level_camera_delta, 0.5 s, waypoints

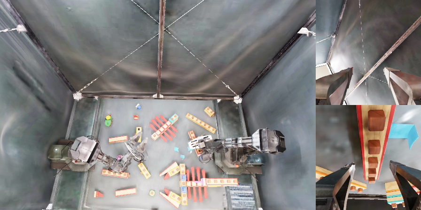R 267 1200 323, -12 92 36, -96 -1 -29, 55. L -59 1040 298, 62 -31 72, -55 48 68, 54. Camera 1235, 2 90 43, 100 -2 0

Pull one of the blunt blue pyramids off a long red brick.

R503519500500499499460 L500500500500500500501
